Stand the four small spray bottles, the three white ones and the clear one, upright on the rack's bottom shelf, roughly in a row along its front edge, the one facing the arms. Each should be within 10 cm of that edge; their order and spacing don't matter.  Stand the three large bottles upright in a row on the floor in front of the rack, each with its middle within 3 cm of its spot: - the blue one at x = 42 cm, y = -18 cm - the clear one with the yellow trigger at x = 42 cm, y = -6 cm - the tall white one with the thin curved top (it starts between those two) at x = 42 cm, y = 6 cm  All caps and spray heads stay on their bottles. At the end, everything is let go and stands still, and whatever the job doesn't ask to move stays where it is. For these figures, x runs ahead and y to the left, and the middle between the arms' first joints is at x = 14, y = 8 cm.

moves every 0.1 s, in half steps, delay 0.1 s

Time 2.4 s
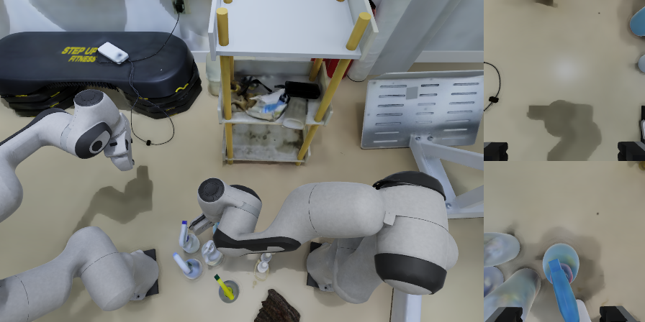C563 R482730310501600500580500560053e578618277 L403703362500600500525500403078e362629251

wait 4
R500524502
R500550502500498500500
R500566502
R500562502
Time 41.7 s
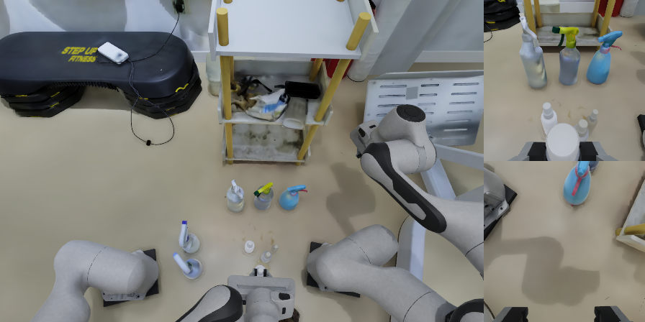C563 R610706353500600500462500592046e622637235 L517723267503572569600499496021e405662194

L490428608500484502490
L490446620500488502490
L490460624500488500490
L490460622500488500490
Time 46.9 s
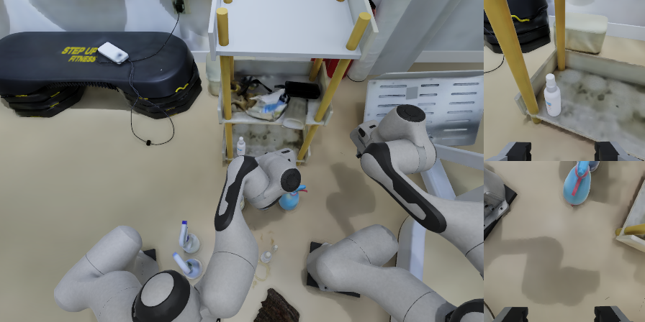C563 R610706353500600500462500592046e622637235 L521722366478573565595500531045e466660237

L531480377500526500500
L525494372500524500500
L517508369500520500500
L517508373500518498500
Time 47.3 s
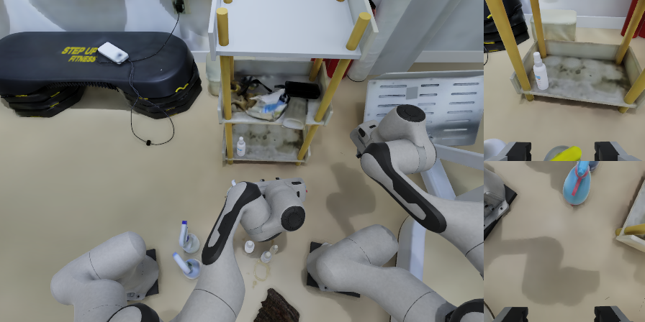C563 R610706353500600500462500592046e622637235 L528719335493573568599501510045e451655220

L513518375500520498500
L507526372500520498500
L498538377500520498500
L496546378500522500500
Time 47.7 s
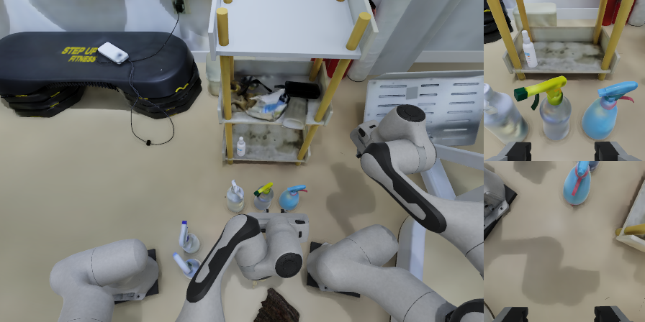C563 R610706353500600500462500592046e622637235 L531725308503573568600500495045e437655208

L487558387500522500500e438522453
L480564392500522498500e439526456
L478564408500520498500
L476562420500518498500
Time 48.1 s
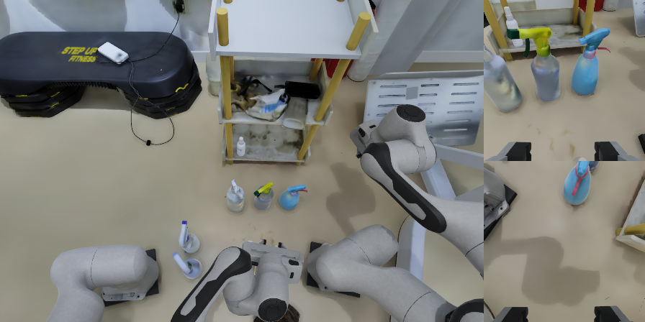C563 R610706353500600500462500592046e622637235 L527738284515573567598501478045e425658200

L483546445500512498500
L486538456500510498500
L491522475500506500500
L496514485
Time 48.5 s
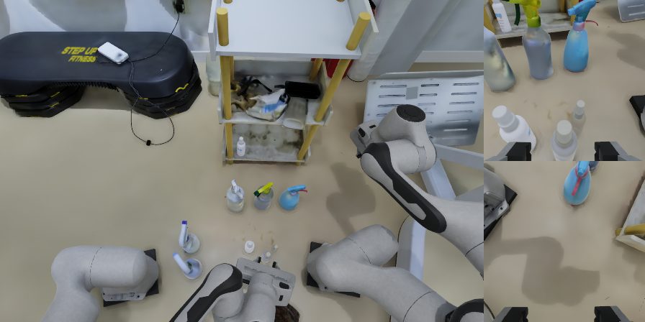C563 R610706353500600500462500592046e622637235 L524746275520573565596501471045e420660197

L501502496
hold
hold
hold
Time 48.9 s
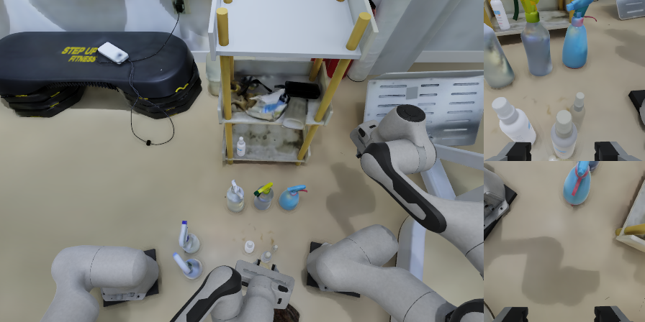C563 R610706353500600500462500592046e622637235 L524747273520573565595501470045e419661197

hold
hold
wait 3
L502514512
L507530523
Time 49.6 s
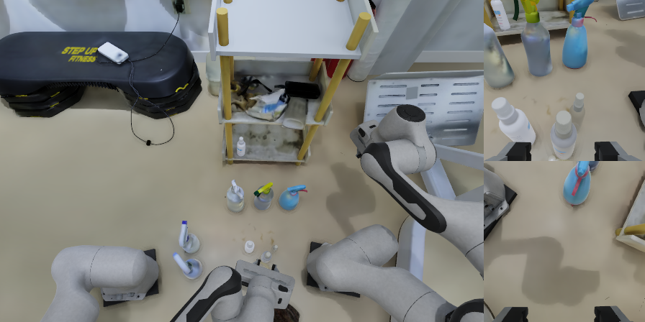C563 R610706353500600500462500592046e622637235 L524748274520573565596501471045e421662197

L511546536
L517550539
L514544530
L513538524
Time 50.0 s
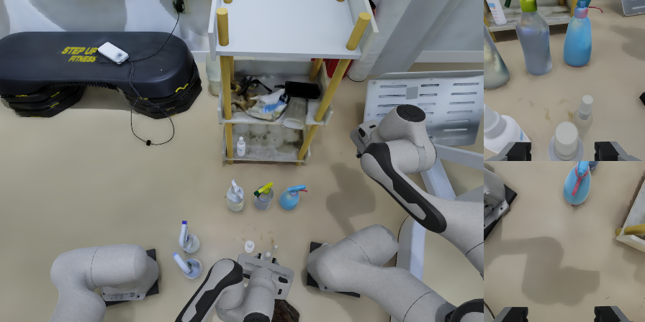C563 R610706353500600500462500592046e622637235 L526757281519573565596501471045e429664198

L508524515500502498493
L505516509500502498493
L502508502498502500460
L500504500498500500468
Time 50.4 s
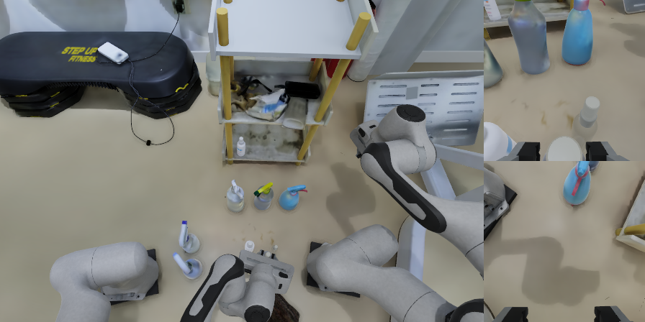C563 R610706353500600500462500592046e622637235 L527760284520573566595500470027e434666199

L500502500498500500479
L500502500500500500480
L500502498500500500480
L498482500
L494464501
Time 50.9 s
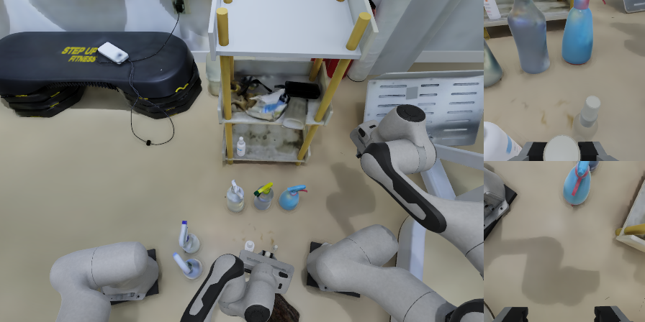C563 R610706353500600500462500592046e622637235 L527760284520573565595500470021e434665200

L489442505
L485434504
L487444504
L490458503
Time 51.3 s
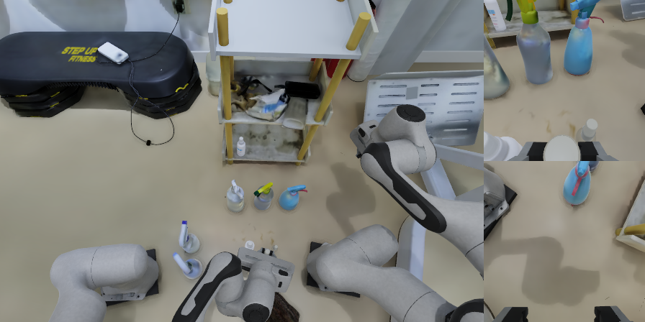C563 R610706353500600500462500592046e622637235 L526749285520573565595500470021e429661200

L494482501
L498494502
hold
hold
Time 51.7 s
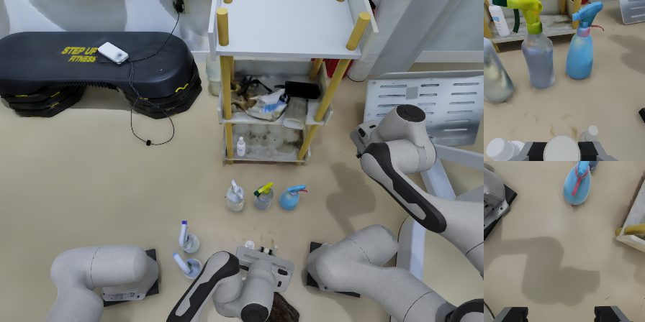C563 R610706353500600500462500592046e622637235 L525746285520573565595500470021e425658200

hold
L500474502500498500490
L500452500500496500490
L498412500500490500490
L496390499500486500490
L497374526500484500490
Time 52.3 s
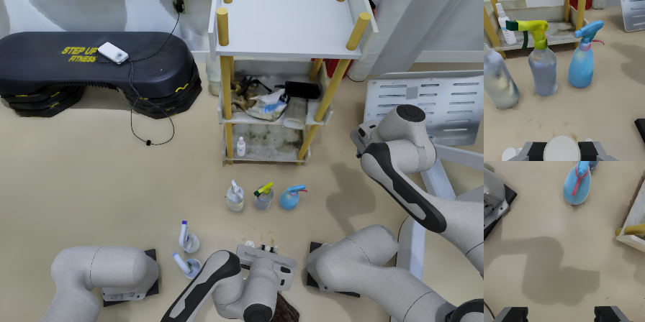C563 R610706353500600500462500592046e622637235 L525733286517573566597499475021e421656200

L496378546500484502490
L495396582500482502490
L495410596500484502490
L498428609500484502490
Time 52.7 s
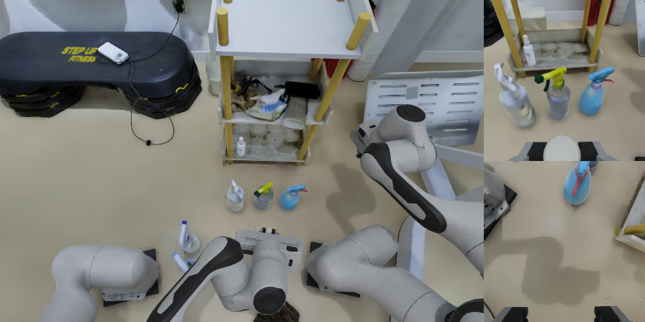C563 R610706353500600500462500592046e622637235 L523707301508573568599500489021e421652203

L497434613500484500490
L499446617500484500490
L496456621500484502490
L497474627500484502490
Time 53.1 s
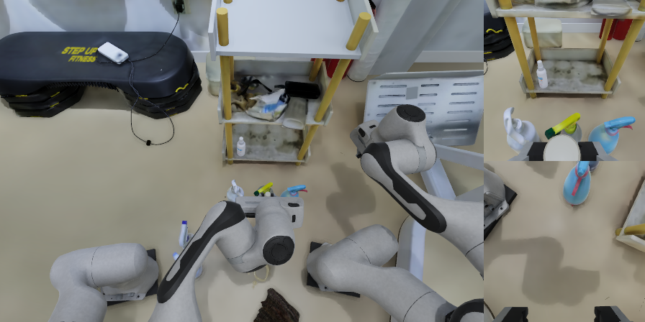C563 R610706353500600500462500592046e622637235 L521696327499573568600500502021e435648213

L501484629500482500490
L501502627500482500490
L501510625500484500490
L503540611500486500490
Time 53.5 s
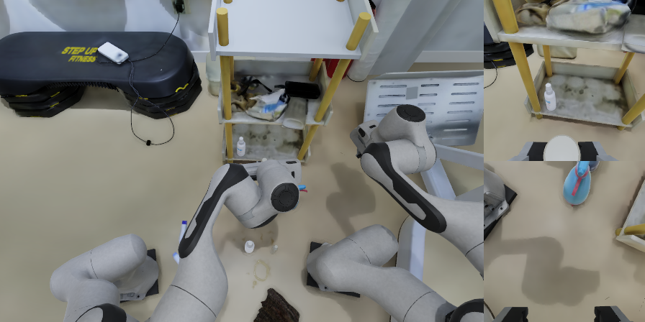C563 R610706353500600500462500592046e622637235 L520694351491573567599500514021e448646226

L505564600500488500490
L506588577502490500490
L506594563502492500490
L505598557500494500490
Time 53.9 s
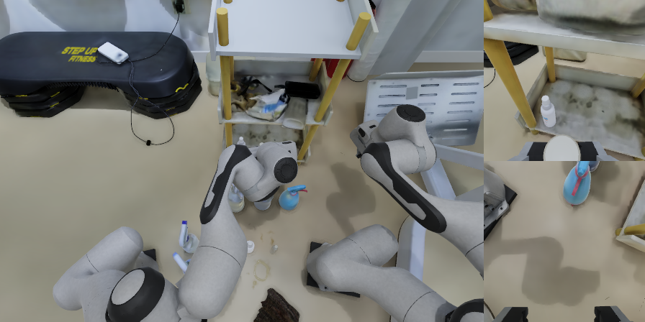C563 R610706353500600500462500592046e622637235 L519711372484573566597500524021e463652243

L504598559500494500490
L501592565500494498490
L501592565500494498490
L495576566
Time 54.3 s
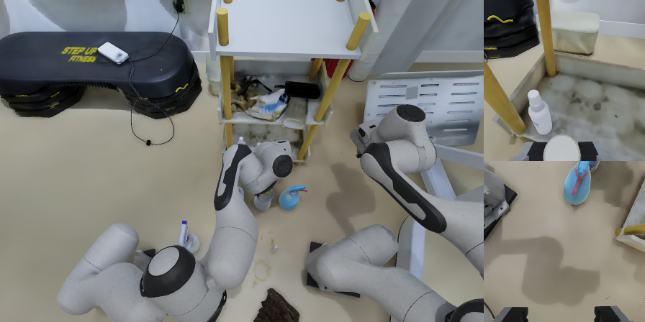C563 R610706353500600500462500592046e622637235 L518729384481573565596500528021e471660253

L491562569
L488548563
L491546553e519542543
L496536530e515540522
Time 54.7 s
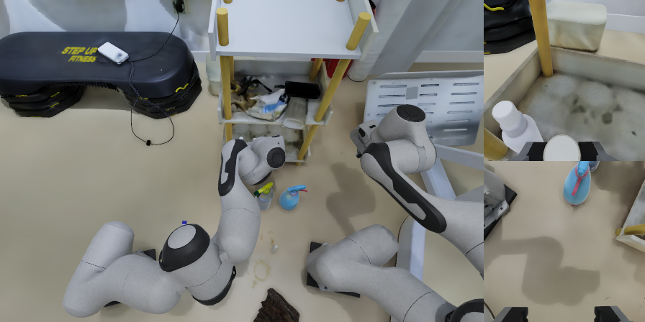C563 R610706353500600500462500592046e622637235 L515741397480573565596500529021e477667265

L502528514
L504512503
hold
hold
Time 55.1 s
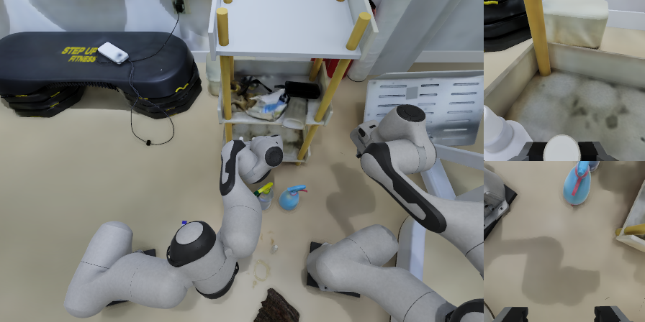C563 R610706353500600500462500592046e622637235 L514746401480573565596500529021e478672268

hold
hold
hold
hold
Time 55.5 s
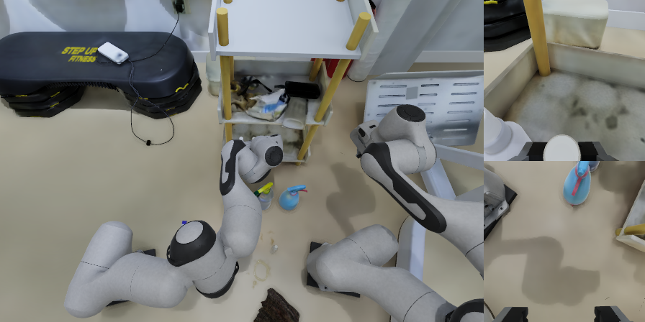C563 R610706353500600500462500592046e622637235 L515746401481573565596500529021e478672268

hold
L500500500500500500515
L500500500500500500515
L500500500500500500514
hold
